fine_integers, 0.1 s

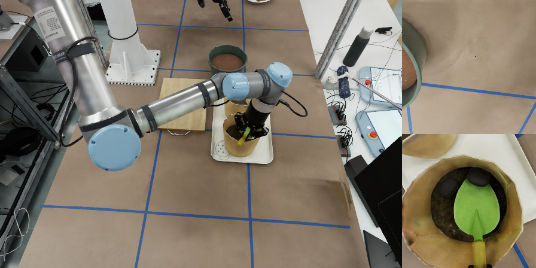R 557 -545 173, -19 -6 -98, 86 -49 -13, 17. L 499 175 217, 50 7 -87, -14 99 0, 87. Camera 427 -1111 1010, -4 56 -83, 100 6 -1
55739,-54505,17335,-26596,-15687,2999,1713,49936,17452,21675,-1890,26104,449,8721

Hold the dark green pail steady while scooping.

55253,-54312,17820,-26741,-15057,4373,17,49914,17455,21658,-1890,26120,467,8716
